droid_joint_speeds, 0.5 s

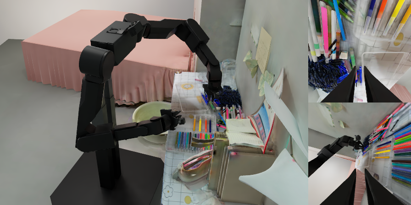R joints 6 15 20 -110 -80 1 46, 431 -12 166, 40 91 -13, 31 -27 -91, 19. L joints 70 -49 -104 79 65 -27 -57, 540 304 73, -2 1 -100, -91 -41 1, 18. Torso joints 60. Base. Camera 718 -1202 1067, -27 78 -56, 94 33 0

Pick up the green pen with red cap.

[0.00, 0.00, 0.00, 0.00, 0.00, 0.00, 0.00, 0.81, -0.03, -0.04, 0.00, -0.19, -0.02, -0.07, 0.15, 0.81, 0.000, 0.000, 0.000, 0.000]
